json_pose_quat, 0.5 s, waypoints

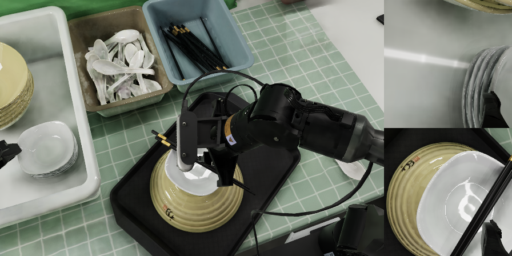R 219 -72 196, 27 29 -92, 95 -26 19, 27. L 390 316 90, 54 -45 -71, 4 -83 55, 20. Camera 7 21 749, 43 -14 -89, -31 -95 0
{"right": {"position": [0.219, -0.072, 0.196], "rotation": [0.030, -0.768, -0.608, -0.197], "gripper": 0.027}, "left": {"position": [0.390, 0.316, 0.090], "rotation": [0.273, 0.920, 0.101, 0.264], "gripper": 0.020}}

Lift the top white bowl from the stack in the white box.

{"right": {"position": [0.217, -0.073, 0.202], "rotation": [0.026, -0.743, -0.634, -0.212], "gripper": 0.028}, "left": {"position": [0.391, 0.314, 0.076], "rotation": [0.276, 0.919, 0.101, 0.262]}}
